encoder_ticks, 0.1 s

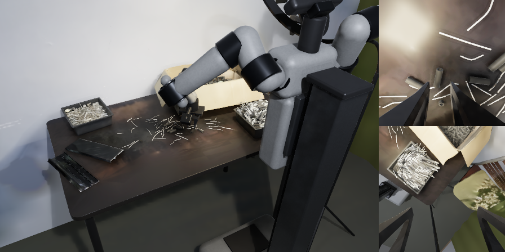R joints -114 86 -73 -130 71 82 -32, 281 -243 448, 31 1 -95, 64 -74 20, 89. L joints -36 41 -52 -101 -126 -79 -5, 384 162 36, 0 1 -100, 68 73 0, 27. Camera -582 678 814, 72 -38 -58, -46 -89 0
751,3026,1217,570,2861,2985,1687,89,1639,2518,1456,894,616,1145,1987,27

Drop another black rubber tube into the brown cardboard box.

751,3026,1217,570,2861,2985,1687,89,1638,2508,1459,903,620,1138,1987,28
